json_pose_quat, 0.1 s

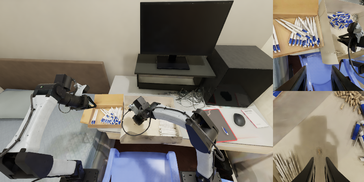R 318 24 72, 25 41 -87, 76 -64 -8, 18. L 285 266 269, 34 -45 -82, -15 -89 43, 39. Camera -105 -14 791, 70 4 -72, 3 -100 -3
{"right": {"position": [0.318, 0.024, 0.072], "rotation": [0.140, -0.881, -0.401, -0.207], "gripper": 0.018}, "left": {"position": [0.285, 0.266, 0.269], "rotation": [0.232, 0.954, -0.033, 0.186], "gripper": 0.039}}

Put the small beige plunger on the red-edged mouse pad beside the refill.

{"right": {"position": [0.324, 0.035, 0.045], "rotation": [0.139, -0.876, -0.413, -0.205], "gripper": 0.019}, "left": {"rotation": [0.232, 0.954, -0.034, 0.185], "gripper": 0.040}}
